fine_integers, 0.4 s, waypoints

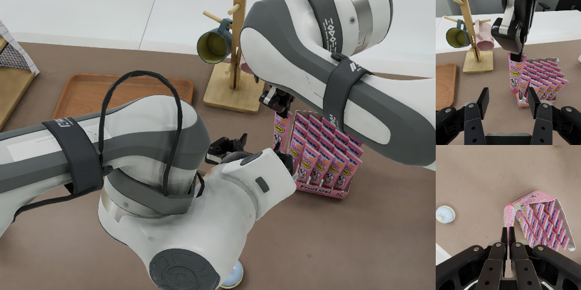R 490 -58 281, 1 -3 -100, 83 -56 2, 5. L 403 -21 285, 84 -22 -50, -23 -97 3, 58. Camera 2 2 851, 57 7 -82, 12 -99 -1
49019,-5828,28080,27502,14504,-158,497,40346,-2055,28525,25849,-2823,14923,5761

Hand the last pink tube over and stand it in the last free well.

48167,-9867,23645,28346,13206,-114,0,36157,-67,30400,25868,-2799,15131,5842
